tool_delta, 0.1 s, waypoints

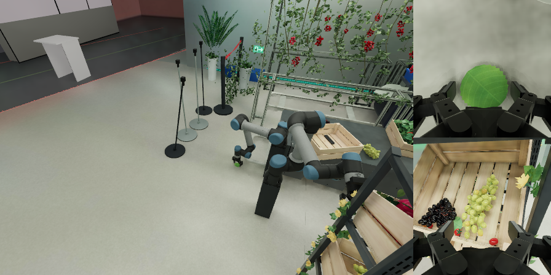R 663 820 463, -18 39 -90, -97 6 22, 78. L 374 1806 1724, 9 99 10, 74 0 -68, 79. Camera 1349, 0 63 78, 100 0 0

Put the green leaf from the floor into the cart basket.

R500500500500501500501 L500503499499500499477
